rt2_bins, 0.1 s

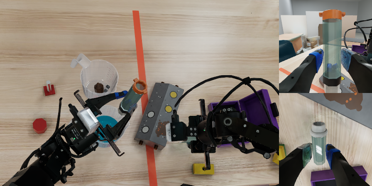R 217 -103 30, 12 9 -99, 99 -2 12, 19. L 265 75 188, 51 -80 32, -84 -54 -1, 27. Camera 1 202 865, 37 -20 -91, -8 -98 18

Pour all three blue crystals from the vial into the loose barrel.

0 128 128 125 128 128 128 255 128 128 128 128 128 128 255
